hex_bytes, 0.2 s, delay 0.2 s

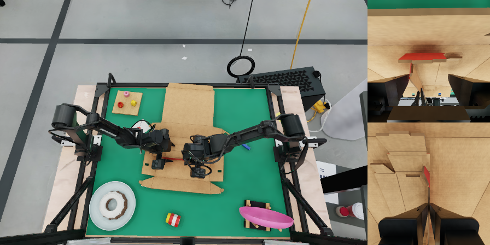R 35 979 244, -37 93 3, -9 0 -100, 2. L -64 989 278, 69 72 -7, 10 0 99, 72. Camera 1012, -1 91 40, 100 1 0

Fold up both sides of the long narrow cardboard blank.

800800800800800800FFF7FA8117FE800800800000
